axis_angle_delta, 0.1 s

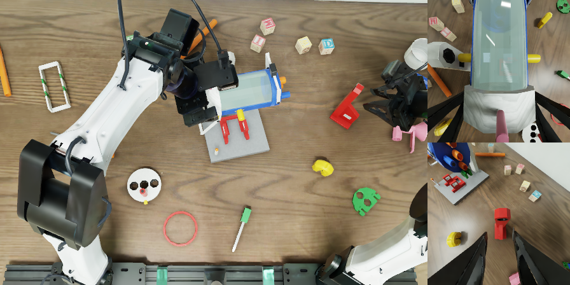R 383 -349 145, 42 56 -71, 81 -58 2, 40. L 375 20 152, 12 -48 -87, -97 -23 0, 94. Camera 40 33 856, 32 -3 -95, 0 -100 4

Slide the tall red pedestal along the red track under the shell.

right gripper: 4.1
left position: 1.1 0.2 0.3; rotation: -0.90 -0.44 -0.05 0.5; gripper: 5.3
